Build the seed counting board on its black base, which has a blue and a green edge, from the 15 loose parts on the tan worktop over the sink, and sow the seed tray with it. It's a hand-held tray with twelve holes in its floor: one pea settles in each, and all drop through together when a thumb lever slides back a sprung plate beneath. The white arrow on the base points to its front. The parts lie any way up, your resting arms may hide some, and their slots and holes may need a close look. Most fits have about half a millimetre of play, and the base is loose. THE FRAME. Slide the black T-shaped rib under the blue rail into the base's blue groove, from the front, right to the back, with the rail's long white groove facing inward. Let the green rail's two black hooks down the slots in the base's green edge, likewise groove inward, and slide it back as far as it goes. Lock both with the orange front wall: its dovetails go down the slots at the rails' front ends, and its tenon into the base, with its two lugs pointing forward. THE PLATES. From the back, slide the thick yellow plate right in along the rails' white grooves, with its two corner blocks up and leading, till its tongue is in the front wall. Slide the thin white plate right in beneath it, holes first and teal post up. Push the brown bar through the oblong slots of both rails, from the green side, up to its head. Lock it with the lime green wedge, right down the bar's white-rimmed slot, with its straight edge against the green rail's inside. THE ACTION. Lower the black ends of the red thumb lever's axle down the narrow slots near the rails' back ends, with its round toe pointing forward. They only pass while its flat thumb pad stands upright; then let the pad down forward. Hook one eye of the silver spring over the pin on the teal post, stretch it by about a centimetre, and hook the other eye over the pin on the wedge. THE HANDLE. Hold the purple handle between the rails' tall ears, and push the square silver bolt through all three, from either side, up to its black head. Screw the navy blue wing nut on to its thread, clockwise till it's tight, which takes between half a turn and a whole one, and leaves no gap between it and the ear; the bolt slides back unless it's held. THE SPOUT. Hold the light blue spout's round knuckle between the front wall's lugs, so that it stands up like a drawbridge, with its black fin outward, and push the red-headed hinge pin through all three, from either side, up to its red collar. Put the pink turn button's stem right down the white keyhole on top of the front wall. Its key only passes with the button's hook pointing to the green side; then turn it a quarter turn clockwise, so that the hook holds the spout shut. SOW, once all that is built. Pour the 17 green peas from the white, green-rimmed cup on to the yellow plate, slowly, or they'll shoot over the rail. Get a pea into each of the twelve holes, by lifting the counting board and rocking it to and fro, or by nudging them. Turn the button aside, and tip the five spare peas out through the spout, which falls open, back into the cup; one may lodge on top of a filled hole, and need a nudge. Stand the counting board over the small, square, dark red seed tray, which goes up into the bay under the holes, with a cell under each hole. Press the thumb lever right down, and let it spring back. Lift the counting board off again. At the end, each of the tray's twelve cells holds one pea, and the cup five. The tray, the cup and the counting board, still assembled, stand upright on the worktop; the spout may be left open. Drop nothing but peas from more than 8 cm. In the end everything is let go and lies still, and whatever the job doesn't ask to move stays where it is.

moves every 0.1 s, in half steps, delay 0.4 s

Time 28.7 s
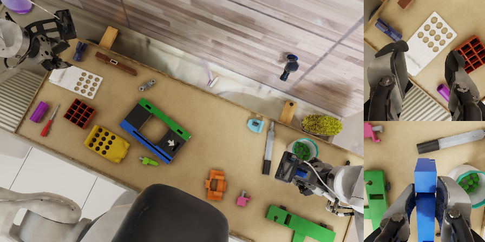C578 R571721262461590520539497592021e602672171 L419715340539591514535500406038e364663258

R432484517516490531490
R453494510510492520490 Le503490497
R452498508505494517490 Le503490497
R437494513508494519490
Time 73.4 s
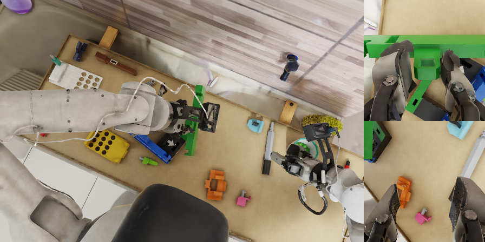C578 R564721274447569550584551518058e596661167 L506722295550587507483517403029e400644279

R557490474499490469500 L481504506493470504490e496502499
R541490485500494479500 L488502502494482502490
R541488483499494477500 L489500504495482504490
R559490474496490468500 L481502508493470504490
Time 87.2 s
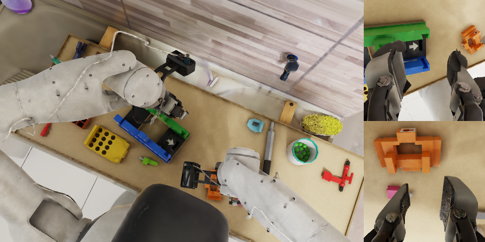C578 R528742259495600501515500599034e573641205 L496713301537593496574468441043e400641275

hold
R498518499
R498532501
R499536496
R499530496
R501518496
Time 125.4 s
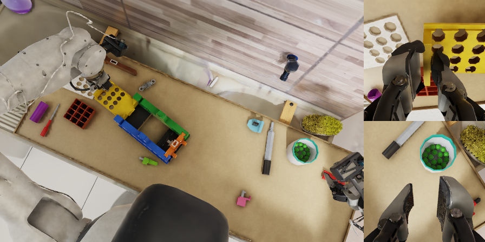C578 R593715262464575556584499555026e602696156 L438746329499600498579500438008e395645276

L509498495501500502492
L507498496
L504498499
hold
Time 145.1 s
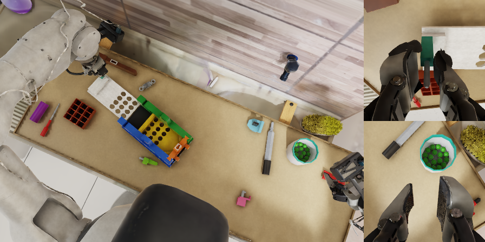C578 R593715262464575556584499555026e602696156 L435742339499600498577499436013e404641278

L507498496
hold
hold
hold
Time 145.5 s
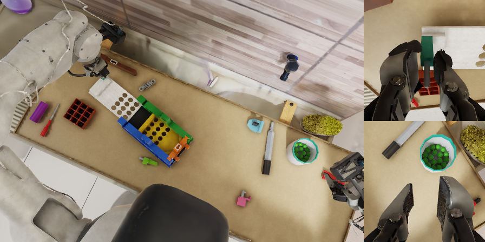C578 R593715262464575556584499555026e602696156 L437742338499600498577499436013e405641277

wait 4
L505500496
L510500493
L514500490
L513500488
L512500490
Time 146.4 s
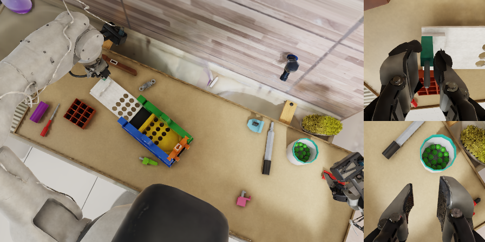C578 R593715262464575556584499555026e602696156 L438742337499600498577499436013e405641277

L510500493
L508500493
L508500493
L508500493
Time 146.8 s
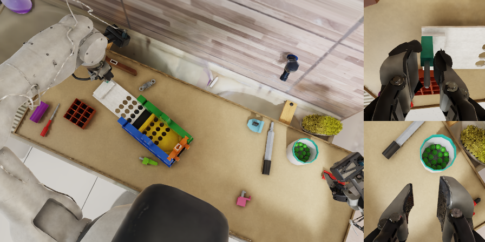C578 R593715262464575556584499555026e602696156 L440742335499600498577499436013e406640276

L508502493
L505502494
L501500498
hold
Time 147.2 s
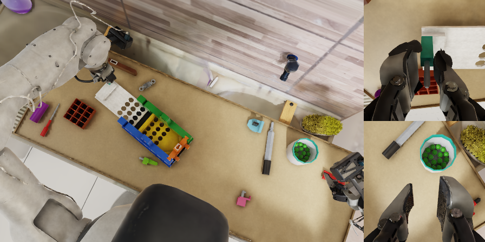C578 R593715262464575556584499555026e602696156 L442742334499600498577499436013e406639276

hold
hold
L512500490498500501514
L522500483498500501506
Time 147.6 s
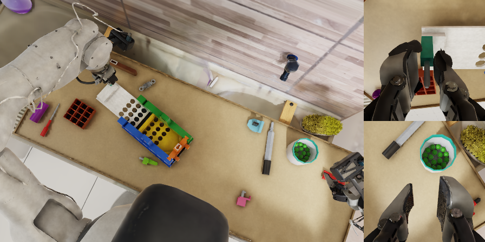C578 R593715262464575556584499555026e602696156 L443742333499600498577499436013e407639276

L523502480
L513502488
L511502488
L511502488
L513502488
L512500490
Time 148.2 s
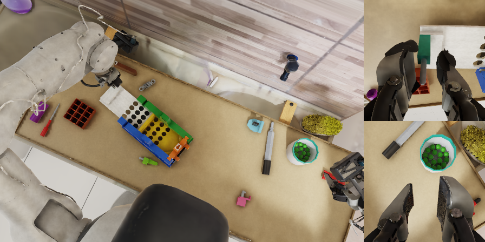C578 R593715262464575556584499555026e602696156 L446742331499600498577499436020e408638275

L510500493
L508500493
L508502491
L508502491
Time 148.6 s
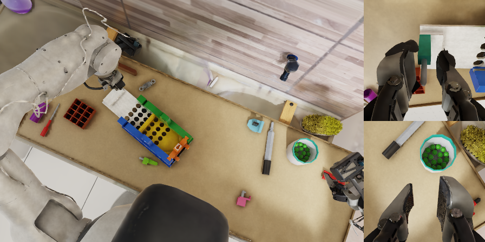C578 R593715262464575556584499555026e602696156 L448742329499600498577499436019e409638275

L505500496
hold
hold
hold
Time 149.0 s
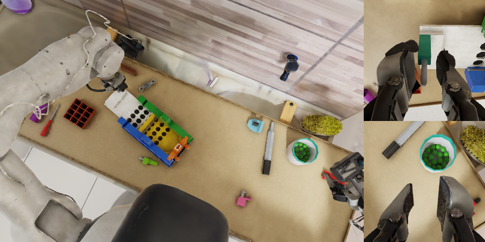C578 R593715262464575556584499555026e602696156 L450742327499600498577499436019e409637275

hold
L516500485
L533500471
L541500464
L536500468
L525500478
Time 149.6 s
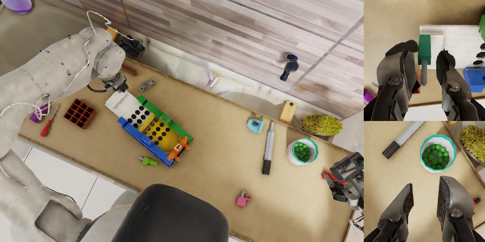C578 R593715262464575556584499555026e602696156 L451742327499600498577499436019e410637275

L520500483
L520500483
L518500484
L513500488e499502502
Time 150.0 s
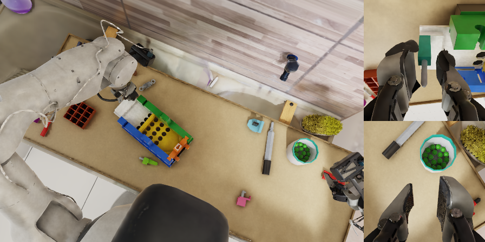C578 R593715262464575556584499555026e602696156 L458742320499600497577499436019e413636273

L512500490e497504503
L506502492
L504502493
L506502492
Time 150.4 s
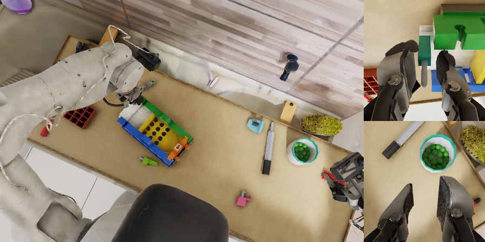C578 R593715262464575556584499555026e602696156 L462742317499600498577499436019e414635273

L504502493
L504502493
L506502494
L506502494
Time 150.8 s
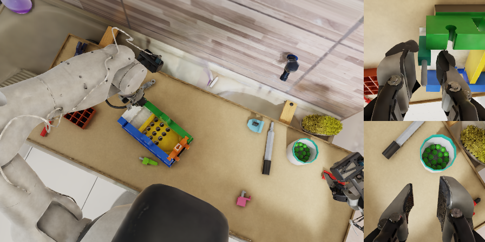C578 R593715262464575556584499555026e602696156 L464741316499600498577499436019e414635273

L503502495
L503502495
L503502495
L503502495
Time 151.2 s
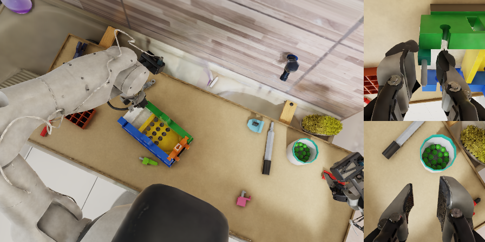C578 R593715262464575556584499555026e602696156 L464742315499600498577499436019e415635273

L503502495
L503502497
L503502497
L503502497
L503502497
L501502498
L501502498
L503502497
L501502498
L501472498498500499509
L501442498498500499509
L504406501501506498516
L502388501503512497512
L505398496505524494507
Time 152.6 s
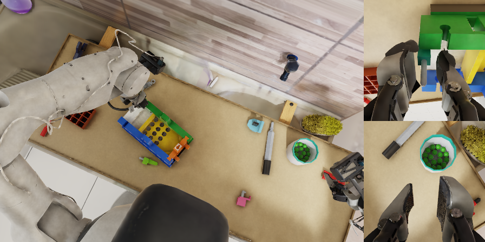C578 R593715262464575556584499555026e602696156 L465741315499600497577499436021e414634272

L505416488504532493500
L503440482503536491500e463500480
L504456484503536491500
L502472480502536493500
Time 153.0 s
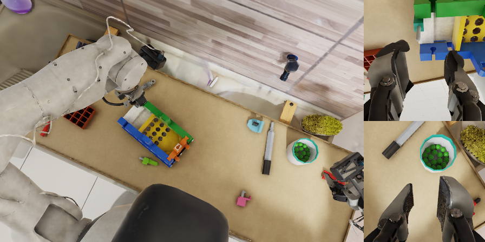C578 R593715262464575556584499555026e602696156 L465723313500600496572497430037e411631266

L502478480502536493500
L502484479502536493500
L502490480502536493500
L504494480502538493500e486500488
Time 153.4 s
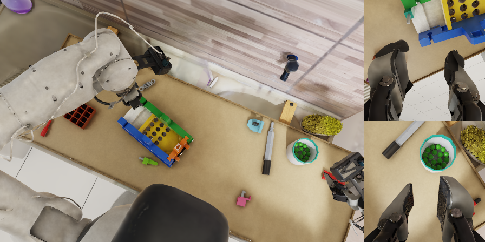C578 R593715262464575556584499555026e602696156 L467712309505600497550494414038e404631262

L504496480501538491500e490498486
L500498481502536493500
L500502481502534493500
L504504478502536493500
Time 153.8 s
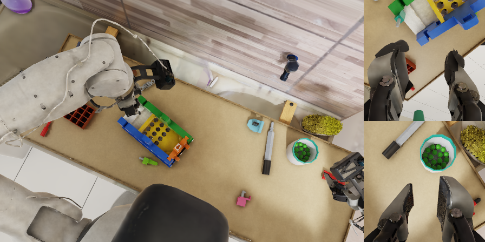C578 R593715262464575556584499555026e602696156 L468709304510599495524493403038e399632261

L504506478502536493500
L504508478500536492500
L504512478500538492500
L506516477500536494500
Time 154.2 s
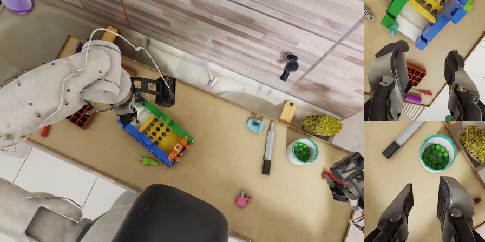C578 R593715262464575556584499555026e602696156 L469709299513599493496493400038e396633260

L506518477500536494500
L506524477502538493500e471548542
L507530475500536492500e471556549
L506534479498526494500
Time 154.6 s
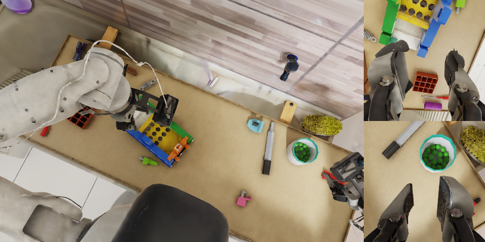C578 R593715262464575556584499555026e602696156 L470711294516598489468495405038e391637263

L505530488499514496500
L502524493499510498500
L501520496499508498500e491530524
L501518496500506500500e491532524
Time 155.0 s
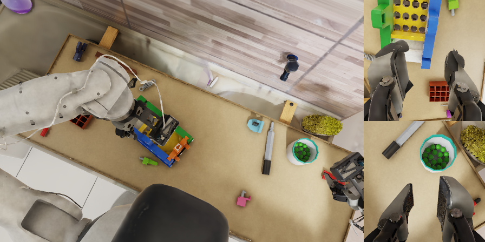C578 R593715262464575556584499555026e602696156 L471716289518597486445498417038e387645270

L501514498500504500500
L500512500500504500500
L500512500
L500512500499502498500
